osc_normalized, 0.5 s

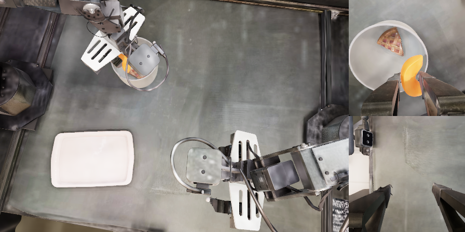R -161 -103 202, -17 36 -92, 99 4 -16, 52. L 94 140 149, 0 -1 -100, -86 51 -1, 21. Camera -162 -25 698, 24 4 -97, 15 -99 0

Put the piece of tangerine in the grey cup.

[0.000, 0.000, 0.000, 0.000, 0.000, 0.000, -0.64, 0.100, -0.053, 0.004, 0.017, 0.002, 0.023, 0.56]
